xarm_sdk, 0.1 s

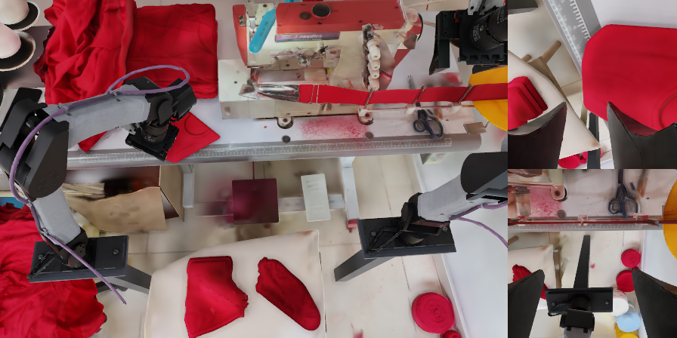R 267 -445 311, 45 -1 -89, -3 -100 -1, 87. L 250 200 49, 14 32 -94, 91 -41 -1, 40. Camera -188 -7 910, 40 -3 -92, -7 -100 0
right.set_servo_cartesian([267.4, -445.4, 310.6, -179.6, -26.6, -1.7])
right.set_gripper_position(850)
left.set_servo_cartesian([249.7, 200.5, 48.8, -179.5, -20.2, 65.5])
left.set_gripper_position(395)

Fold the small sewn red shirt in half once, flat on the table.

left.set_servo_cartesian([250.9, 204.2, 36.4, -179.0, -20.3, 65.3])
left.set_gripper_position(388)
